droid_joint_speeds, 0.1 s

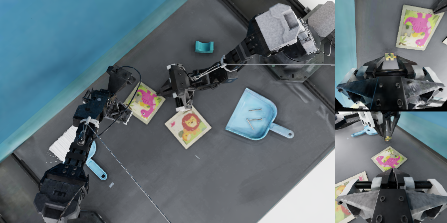R joints -20 26 44 14 -38 -5, 189 -42 16, 43 73 -52, 86 -50 1, 0. L joints 36 25 9 -1 54 16, 250 113 30, 1 -2 -100, -94 -35 0, 37. Camera -37 123 1396, 12 -10 -99, -67 -74 0

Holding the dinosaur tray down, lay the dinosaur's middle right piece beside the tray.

[0.01, 0.03, 0.03, -0.03, -0.24, 0.03, 1.00, -0.04, 0.07, -0.04, 0.06, 0.05, -0.06, 0.62]
